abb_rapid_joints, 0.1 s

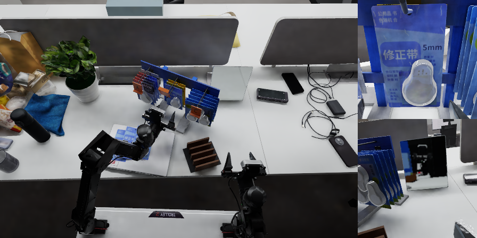R joints 5 2 2 3 0 6, 247 -287 189, 100 7 1, 7 -99 -12, 88. L joints -33 123 58 70 -9 3, 488 18 137, 91 -41 3, -41 -91 -1, 80. Camera -103 -48 987, 54 0 -84, 3 -100 1
T_ROB_R: MoveAbsJ [4.7,1.7,1.8,3.0,-0.1,6.4], vmax, fine, tool0;
T_ROB_R: g_MoveTo 87.5;
T_ROB_L: MoveAbsJ [-33.0,123.0,58.1,70.0,-8.8,3.4], vmax, fine, tool0;
T_ROB_L: g_MoveTo 80.1;

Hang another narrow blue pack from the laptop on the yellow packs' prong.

T_ROB_R: g_MoveTo 87.8;
T_ROB_L: MoveAbsJ [-34.7,114.3,56.5,53.3,-13.6,0.3], vmax, fine, tool0;
T_ROB_L: g_MoveTo 80.5;
